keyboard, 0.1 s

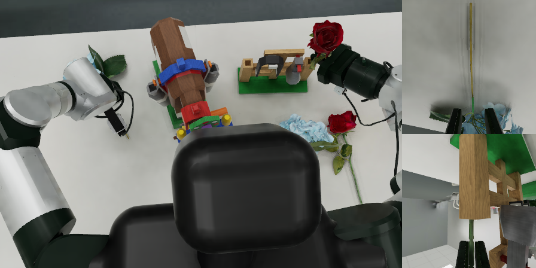R 314 1026 448, -65 47 60, -69 -2 -73, 5. L -273 1110 347, -10 98 17, -86 0 -51, 25. Camera 1192, 0 98 22, 100 0 0

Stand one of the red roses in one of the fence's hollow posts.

R> z13 L> f5 w2 x1
